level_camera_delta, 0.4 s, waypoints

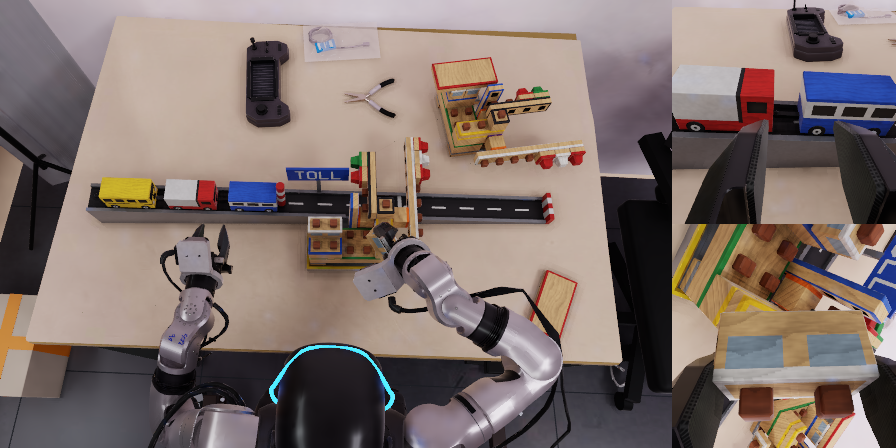R 90 815 263, -26 80 55, -51 -60 62, 63. L -224 840 296, 3 26 97, 100 0 -3, 35. Camera 985, 0 94 34, 100 0 0

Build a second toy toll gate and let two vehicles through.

R445490510504459457460 L500500500500500500501
